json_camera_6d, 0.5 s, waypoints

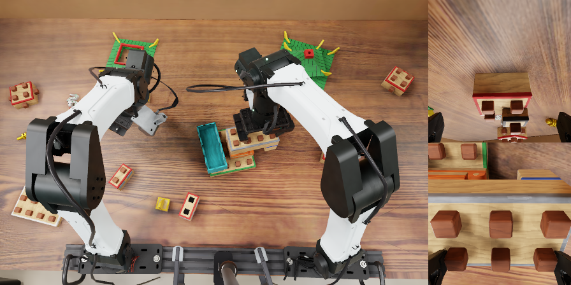R 118 -16 789, 4 49 87, 98 -20 6, 77. L -257 -77 853, -45 15 88, -38 85 -35, 85. Camera 837, -1 -36 -93
{"right": {"position": [0.118, -0.016, 0.789], "rotation": [-0.205, -0.850, 0.485, 0.978, -0.200, 0.063], "gripper": 0.077}, "left": {"position": [-0.257, -0.077, 0.853], "rotation": [0.804, 0.496, 0.328, -0.384, 0.855, -0.349], "gripper": 0.085}}

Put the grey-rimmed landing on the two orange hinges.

{"right": {"position": [0.127, -0.010, 0.793], "rotation": [-0.190, -0.833, 0.520, 0.978, -0.205, 0.029], "gripper": 0.037}, "left": {"position": [-0.257, -0.076, 0.854], "rotation": [0.807, 0.490, 0.331, -0.377, 0.857, -0.351], "gripper": 0.085}}
